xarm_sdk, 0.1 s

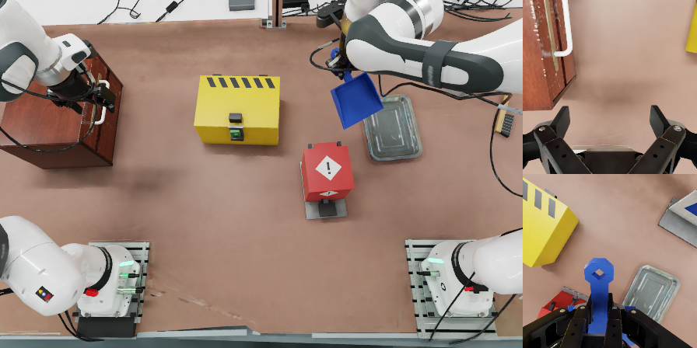R 494 -195 309, 7 -1 -100, 46 -89 4, 21. L 404 483 303, 0 0 -100, -1 -100 0, 88. Camera -39 5 1038, 32 4 -95, -1 -100 -5
right.set_servo_cartesian([493.9, -194.5, 309.4, 177.7, -3.3, 27.4])
right.set_gripper_position(200)
left.set_servo_cartesian([404.2, 483.5, 303.4, 179.8, -0.2, -0.4])
left.set_gripper_position(846)

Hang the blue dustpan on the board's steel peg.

right.set_servo_cartesian([515.1, -223.5, 312.3, 177.7, -8.4, 24.0])
right.set_gripper_position(0)
left.set_servo_cartesian([404.0, 483.4, 303.6, 179.8, -0.2, -0.5])
